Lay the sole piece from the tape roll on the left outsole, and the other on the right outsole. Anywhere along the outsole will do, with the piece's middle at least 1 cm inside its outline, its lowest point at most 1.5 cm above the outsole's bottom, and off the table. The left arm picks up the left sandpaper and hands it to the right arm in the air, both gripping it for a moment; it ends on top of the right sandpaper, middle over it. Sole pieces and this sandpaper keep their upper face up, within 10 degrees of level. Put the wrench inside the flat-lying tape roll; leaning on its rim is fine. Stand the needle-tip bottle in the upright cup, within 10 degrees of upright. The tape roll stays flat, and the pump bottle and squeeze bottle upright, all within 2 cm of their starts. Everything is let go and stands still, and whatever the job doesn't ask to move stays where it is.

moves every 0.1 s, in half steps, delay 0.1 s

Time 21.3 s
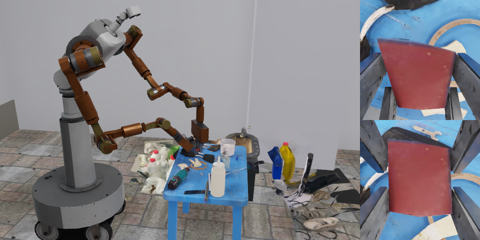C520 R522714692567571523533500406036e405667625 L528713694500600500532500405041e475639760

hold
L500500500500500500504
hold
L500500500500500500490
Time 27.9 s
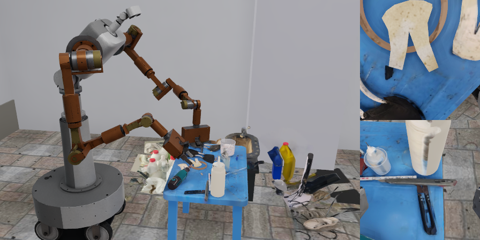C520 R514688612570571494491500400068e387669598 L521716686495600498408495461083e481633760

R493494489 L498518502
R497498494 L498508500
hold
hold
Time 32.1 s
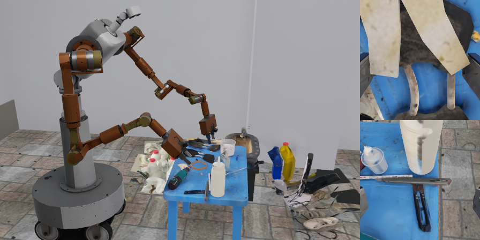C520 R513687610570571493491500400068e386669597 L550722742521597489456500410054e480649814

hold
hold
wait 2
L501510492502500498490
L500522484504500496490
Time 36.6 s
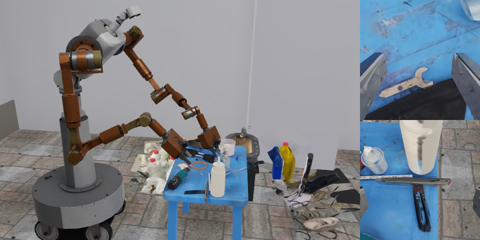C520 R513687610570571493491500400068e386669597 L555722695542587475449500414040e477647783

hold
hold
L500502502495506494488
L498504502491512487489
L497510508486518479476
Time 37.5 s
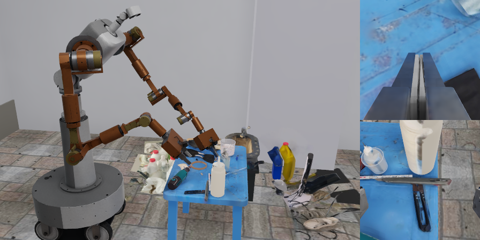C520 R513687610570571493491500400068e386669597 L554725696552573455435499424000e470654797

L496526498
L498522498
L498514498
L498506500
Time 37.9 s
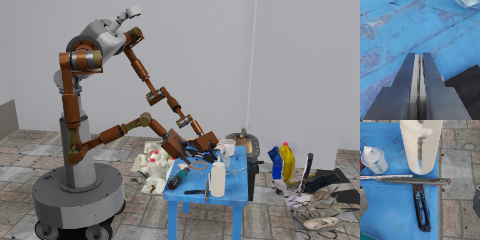C520 R513687610570571493491500400068e386669597 L554728696553571454435500424000e469655796

hold
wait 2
L507502487503480506500
L513502474507462511500
L512502463510450517500
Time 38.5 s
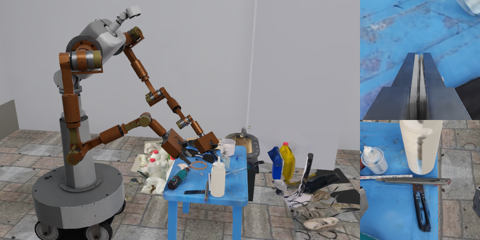C520 R513687610570571493491500400068e386669597 L556729693556574464446500416000e468653786

L514500456508442519500
L510500459506452516500
L507498469503466512500
L502500484501484506500
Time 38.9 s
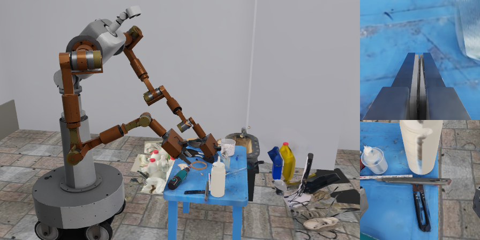C520 R513687610570571493491500400068e386669597 L559729686556582487478500403000e469644762

L499498494
hold
hold
hold
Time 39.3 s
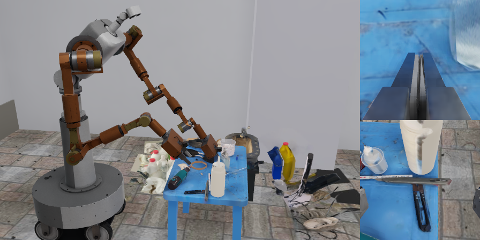C520 R513687610570571493491500400068e386669597 L559729685555582488479499402000e469641758

hold
L498490504502504502514
L497478508502508502510
L497480510502530504500
L497486508505552506500
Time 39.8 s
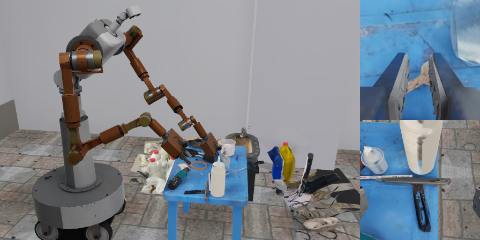C520 R513687610570571493491500400068e386669597 L558726686552584483468501405010e471643764

L497484512505574508509
L497478510507588509509
L501478512505580510511e564474556
L501478506503570508509e559462528
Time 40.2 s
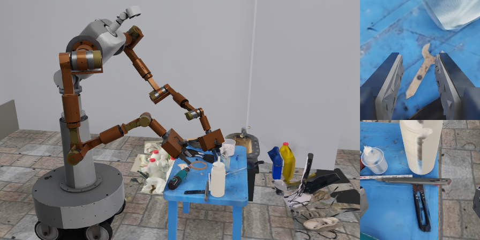C520 R513687610570571493491500400068e386669597 L556723688530588463420501440025e478644776

L502488504502548504500
L500500500502530504500
L498506496502516502500
L499508492
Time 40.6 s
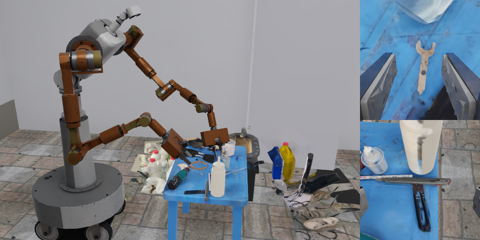C520 R513687610570571493491500400068e386669597 L556722688517589458407500463027e485639778

L497506494
hold
hold
hold
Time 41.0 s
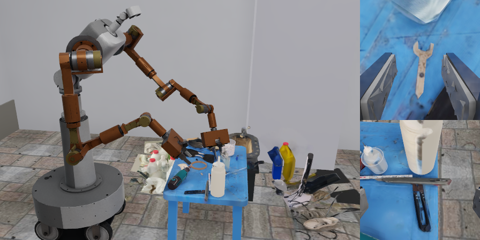C520 R513687610570571493491500400068e386669597 L556723688517589458407500463027e485639776

L500512498498502500492
L499526494496502500492
L500528496
L500526498
L502518498
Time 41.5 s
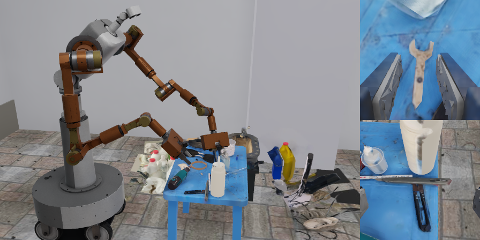C520 R513687610570571493491500400068e386669597 L556729687516588456407500464020e484638773

L500512498
L500504498
hold
hold
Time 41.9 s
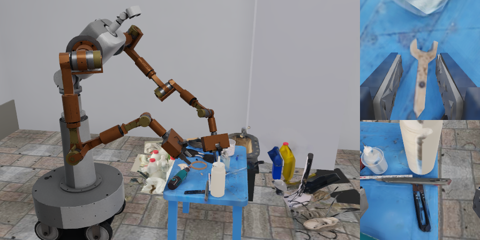C520 R513687610570571493491500400068e386669597 L556730687517588456407500464020e484637771

hold
hold
L500500500500500498485
L500500500500500498485
hold
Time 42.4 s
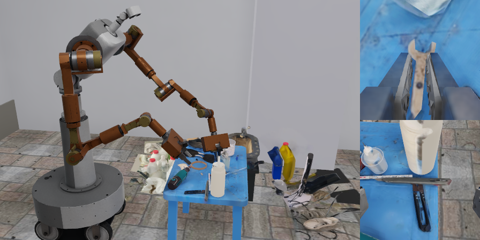C520 R513687610570571493491500400068e386669597 L556730687518588456407500464006e484638772

hold
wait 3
L500500500500500500506
hold
hold
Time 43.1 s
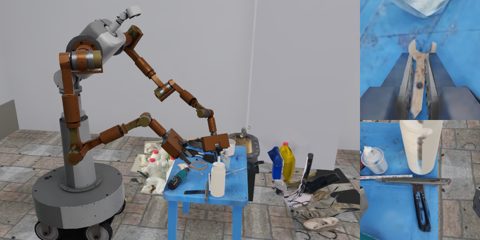C520 R513687610570571493491500400068e386669597 L556730687517588456407500464006e484638772

L498486502
L498472504
L486460501
L472452499500496500500
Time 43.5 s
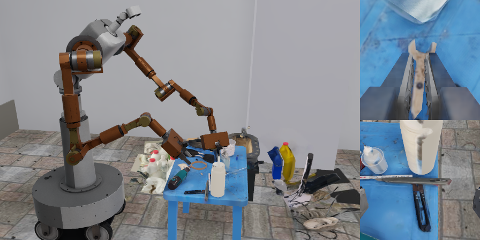C520 R513687610570571493491500400068e386669597 L555724686517588456407500463006e483640777

L440468488500492500500
L417484476500490500500
L407492471500490500500
L411492471500490500500
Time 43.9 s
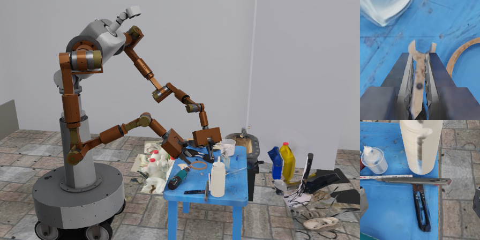C520 R513687610570571493491500400068e386669597 L540718682521588457410500456006e478647783

L425502476502492500500
L440508480502492500500
L465516488
L483524496
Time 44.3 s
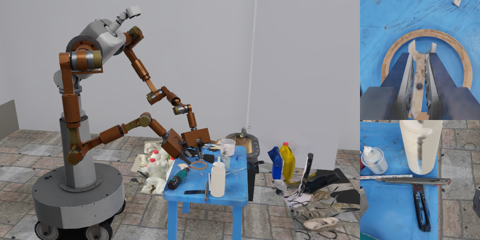C520 R513687610570571493491500400068e386669597 L527720678523588459413500451006e471651782

L494518497
L498514500
L500506500
hold
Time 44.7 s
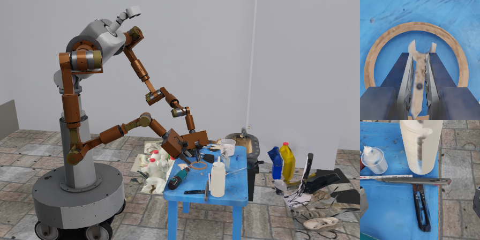C520 R513687610570571493491500400068e386669597 L527722678523588459413500451006e469652782

hold
hold
L506512497
L509522493
L504524496
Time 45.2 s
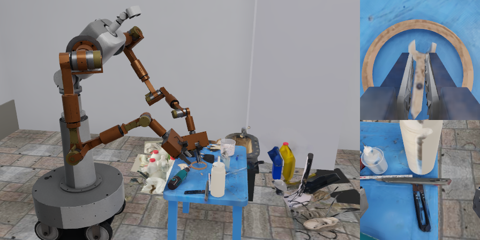C520 R513687610570571493491500400068e386669597 L528725678523588459413500451006e469652781

L498524498
L498518500
L498512500
L498506500
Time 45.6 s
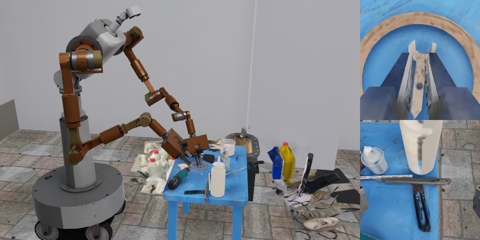C520 R513687610570571493491500400068e386669597 L528728677523588459413500451006e468652779

hold
hold
hold
L500500500498500500514
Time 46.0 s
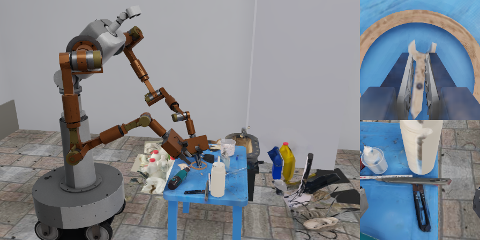C520 R513687610570571493491500400068e386669597 L528729677523588459413500451006e468652779

L500500500500500500512
hold
hold
hold
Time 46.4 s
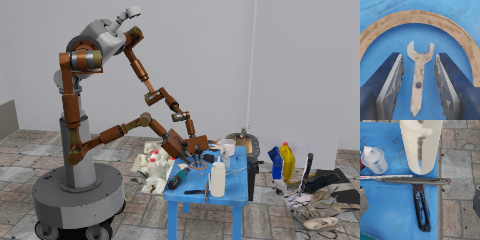C520 R513687610570571493491500400068e386669597 L527729677523588459413500451018e469652780

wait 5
L502482502500500500505
L502464502500500500505
L490444501504504502500
L480432502511508505500
L445446498525520509522
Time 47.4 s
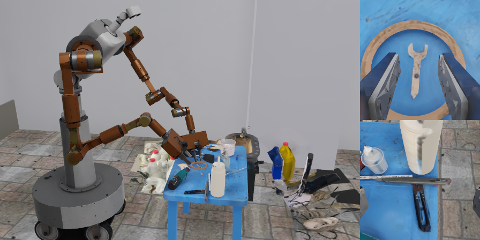C520 R513687610570571493491500400068e386669597 L525719678520590462411500454023e471650778

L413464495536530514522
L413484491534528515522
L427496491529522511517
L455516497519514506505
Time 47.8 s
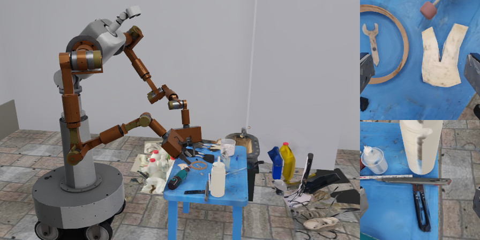C520 R513687610570571493491500400068e386669597 L508715677505598483404500472061e473645770

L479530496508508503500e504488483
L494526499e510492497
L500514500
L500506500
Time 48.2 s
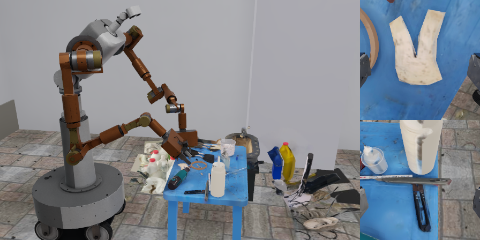C520 R513687610570571493491500400068e386669597 L505719677503599486403500476061e473643765

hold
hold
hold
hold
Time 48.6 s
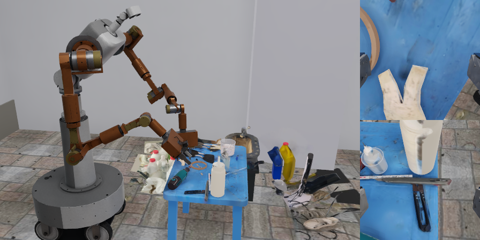C520 R513687610570571493491500400068e386669597 L505719677503599486403500476061e473643765

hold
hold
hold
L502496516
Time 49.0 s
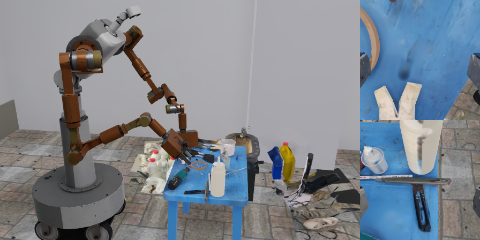C520 R513687610570571493491500400068e386669597 L505719677503599486403500476061e474643767

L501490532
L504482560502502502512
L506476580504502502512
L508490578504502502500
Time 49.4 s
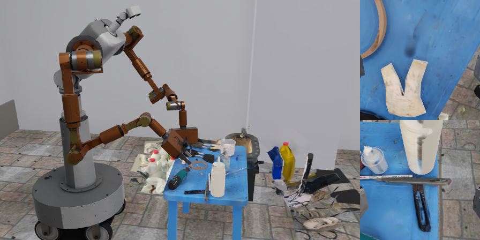C520 R513687610570571493491500400068e386669597 L506716687503599488403500477073e475646775

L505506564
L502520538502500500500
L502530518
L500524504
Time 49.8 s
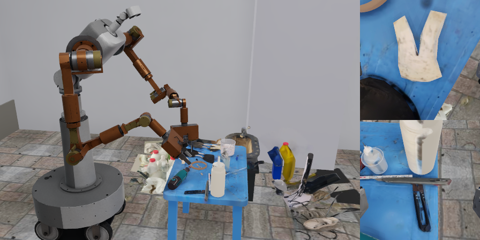C520 R513687610570571493491500400068e386669597 L507719696502599489403500477073e476648783

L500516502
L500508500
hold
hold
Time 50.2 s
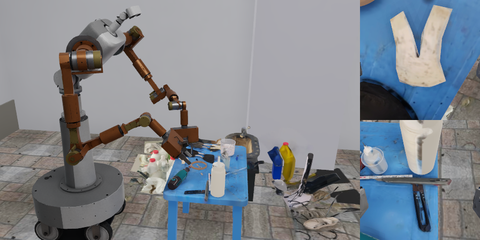C520 R513687610570571493491500400068e386669597 L507721697502599489403500477073e475649783

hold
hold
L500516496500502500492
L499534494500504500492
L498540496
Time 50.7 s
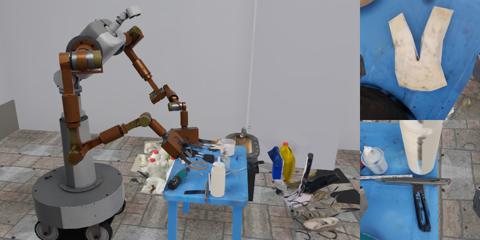C520 R513687610570571493491500400068e386669597 L507724696502599489402500479067e475649783

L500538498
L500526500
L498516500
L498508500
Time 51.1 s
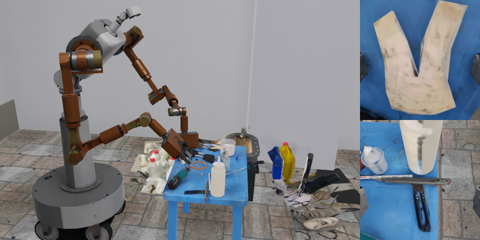C520 R513687610570571493491500400068e386669597 L507730696502599489402500479066e473649781

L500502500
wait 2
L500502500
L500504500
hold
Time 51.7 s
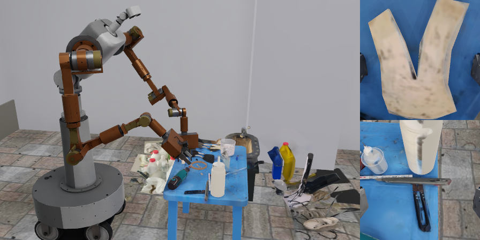C520 R513687610570571493491500400068e386669597 L507731696502599489402500478066e473649781

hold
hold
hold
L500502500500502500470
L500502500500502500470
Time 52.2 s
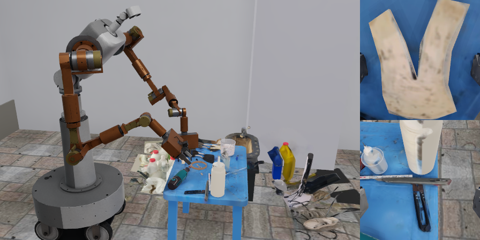C520 R513687610570571493491500400068e386669597 L507731696503599489402500479048e473649781

L500500500500500500487
L498500500500500500491
L500502500500500500491
L500502500500500500491
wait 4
L500482500
L500466502
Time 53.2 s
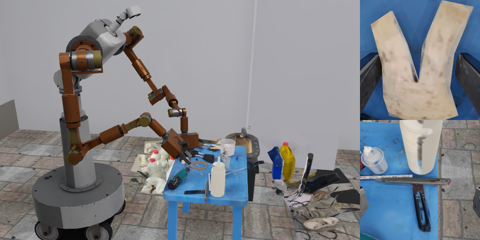C520 R513687610570571493491500400068e386669597 L507730696502599489402500479045e474649781

L518444502500498500490
L535428504500494500490
L573442509500488500490
L606464513500484500490
